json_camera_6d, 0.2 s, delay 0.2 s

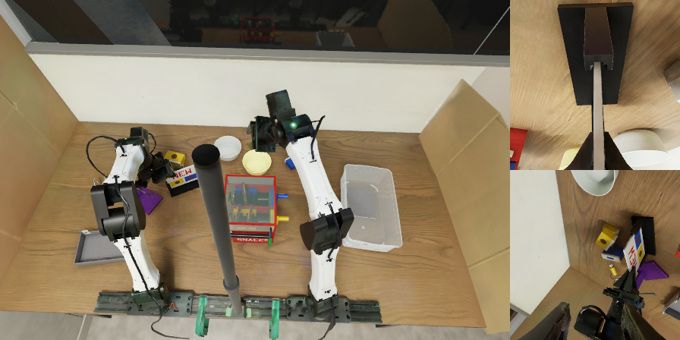R -18 -98 875, -56 3 83, 3 100 -2, 34. L -308 18 1051, 36 33 88, -41 -79 46, 4. Camera 1008, 2 -54 -84
{"right": {"position": [-0.018, -0.098, 0.875], "rotation": [0.826, -0.015, 0.564, 0.029, 0.999, -0.017], "gripper": 0.034}, "left": {"position": [-0.308, 0.018, 1.051], "rotation": [-0.839, 0.524, 0.143, -0.412, -0.785, 0.462], "gripper": 0.004}}

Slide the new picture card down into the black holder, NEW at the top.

{"right": {"position": [-0.018, -0.098, 0.875], "rotation": [0.825, -0.015, 0.564, 0.029, 0.999, -0.016], "gripper": 0.035}, "left": {"position": [-0.304, 0.024, 1.059], "rotation": [-0.839, 0.526, 0.138, -0.405, -0.774, 0.488], "gripper": 0.000}}
